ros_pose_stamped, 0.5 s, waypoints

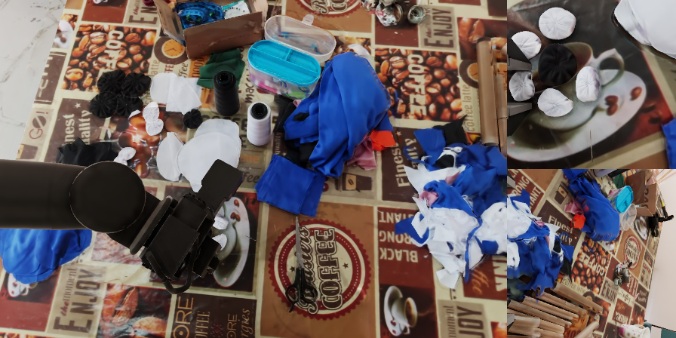R 252 -436 216, 73 31 -61, 38 -93 -1, 107. L 252 97 12, 0 0 -100, -51 -86 0, 34. Camera 153 3 711, 35 -1 -94, -1 -100 0
right_pose: {position: {x: 0.2524, y: -0.4360, z: 0.2162}, orientation: {x: -0.880, y: -0.170, z: -0.435, w: 0.090}}
right_gripper: {position: 0.1066}
left_pose: {position: {x: 0.2520, y: 0.0966, z: 0.0120}, orientation: {x: 0.964, y: -0.264, z: 0.002, w: 0.001}}
left_gripper: {position: 0.0338}

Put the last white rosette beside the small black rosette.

left_pose: {position: {x: 0.2941, y: 0.1260, z: 0.0415}, orientation: {x: 0.960, y: -0.280, z: 0.001, w: 0.000}}
left_gripper: {position: 0.0330}
